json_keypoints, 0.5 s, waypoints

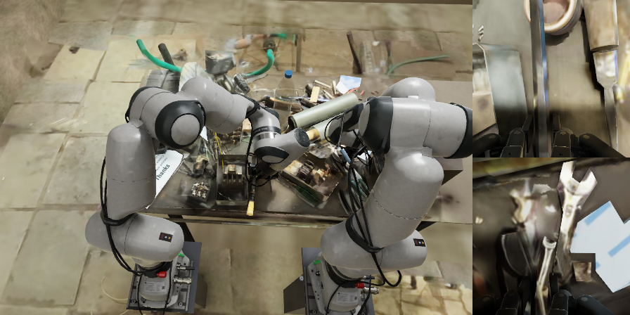R 447 -413 26, -6 -3 -100, 38 -93 0, 28. L 347 -16 22, 3 40 -92, -9 -91 -40, 25. Camera -197 24 1115, 50 3 -86, 5 -100 -1
{"right": {"points": [454.4, -409.4, 146.1, 438.4, -390.3, 26.3, 456.6, -434.8, 26.4]}, "left": {"points": [343.6, -63.5, 132.4, 345.2, -36.8, 13.2, 349.2, 4.8, 31.3]}}

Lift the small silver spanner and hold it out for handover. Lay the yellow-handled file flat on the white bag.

{"right": {"points": [459.6, -409.9, 142.3, 443.0, -390.1, 22.7, 461.0, -434.7, 22.5]}, "left": {"points": [342.4, -61.1, 131.1, 344.7, -36.5, 11.5, 348.4, 5.2, 28.7]}}
